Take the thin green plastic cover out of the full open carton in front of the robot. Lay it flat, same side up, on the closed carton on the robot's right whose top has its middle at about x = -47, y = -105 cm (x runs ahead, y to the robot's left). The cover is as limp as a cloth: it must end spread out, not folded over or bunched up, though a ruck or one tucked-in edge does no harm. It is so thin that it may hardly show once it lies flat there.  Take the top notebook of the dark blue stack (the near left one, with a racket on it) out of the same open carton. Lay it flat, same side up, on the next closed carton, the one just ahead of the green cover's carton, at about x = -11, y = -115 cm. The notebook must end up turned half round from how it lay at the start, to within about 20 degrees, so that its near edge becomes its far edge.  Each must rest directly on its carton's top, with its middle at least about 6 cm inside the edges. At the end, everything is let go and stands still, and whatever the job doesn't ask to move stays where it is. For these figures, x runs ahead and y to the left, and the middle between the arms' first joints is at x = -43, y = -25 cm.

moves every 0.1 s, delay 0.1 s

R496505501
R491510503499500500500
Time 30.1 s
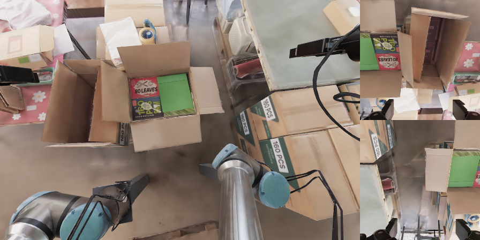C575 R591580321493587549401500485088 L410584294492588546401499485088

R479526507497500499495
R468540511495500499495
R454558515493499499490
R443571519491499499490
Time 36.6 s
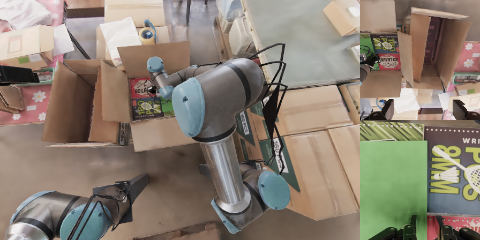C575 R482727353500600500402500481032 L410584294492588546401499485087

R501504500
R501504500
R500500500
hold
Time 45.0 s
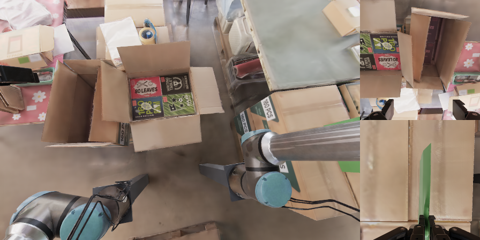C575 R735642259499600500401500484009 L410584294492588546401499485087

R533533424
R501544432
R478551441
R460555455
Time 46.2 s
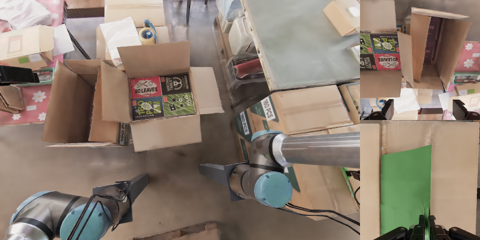C575 R714677233499600500401499484009 L410584294492588546401499485087

R439553492
R439551493
R441548493
R453538494500501500495
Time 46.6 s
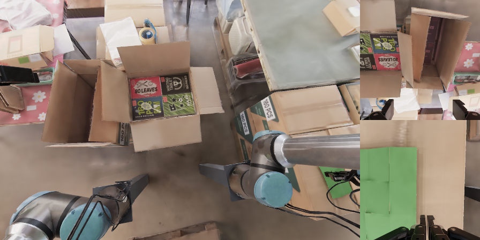C575 R700689231500600500401500484001 L410584294492588546401499485087

R461530495
R500500500
R500500500
R505496501
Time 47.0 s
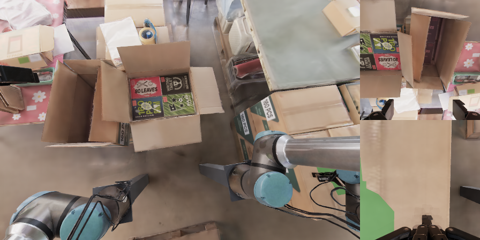C575 R694694230499600500401499484000 L410584294492588546401499485087

R503497501
hold
hold
hold
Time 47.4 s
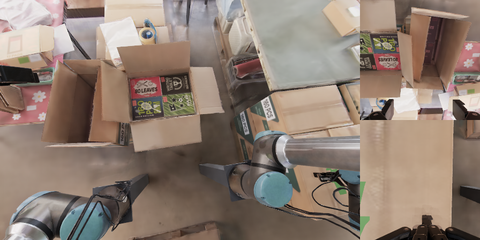C575 R694693230499600500401499484000 L410584294492588546401499485087

hold
R499493502
R498487504
R495468509500499500514
R492451513500499500511
R482435527500498500519
R473424540500496500519
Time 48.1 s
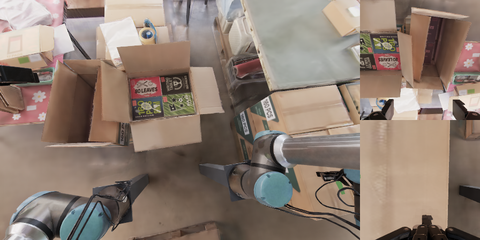C575 R693685232499600500401499484009 L410584294492588546401499485087

R460432558500494500514
R449443572500491500510
R441459582500489500508
R435472589500488500505
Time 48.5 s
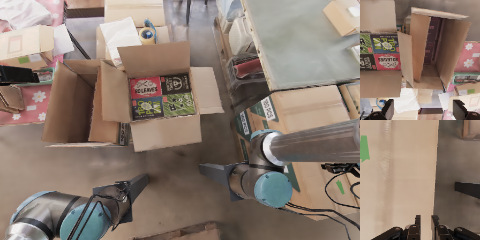C575 R684669247500600500402500478022 L410584294492588546401499485087

R432480592500487500505
R430484594500487500500
R429486594500486500505
R428487593500486500500
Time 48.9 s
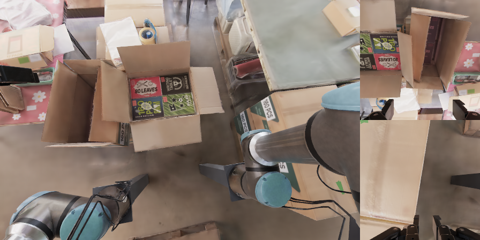C575 R668664269500600500405500468026 L410584294492588546401499485087

R425489591500485500500
R423490589499485500500
R419491586499484500500
R415493582499483500500
